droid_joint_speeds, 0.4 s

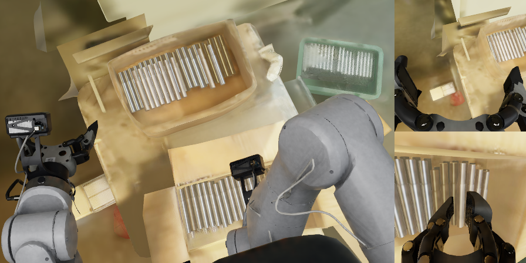R joints 13 -103 -65 -116 130 38 -58, 237 -162 44, 37 -38 -84, 1 -91 42, 17. L joints 89 -85 -93 -127 77 -7 -63, 457 233 245, 81 -15 -56, -16 -99 2, 121. Camera 227 28 1170, 16 -4 -99, -26 -97 0

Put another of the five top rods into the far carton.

[-0.07, 0.11, 0.04, 0.02, -0.04, 0.09, -0.09, 1.00, 0.00, 0.00, 0.00, 0.00, 0.00, 0.00, 0.00, 0.00]
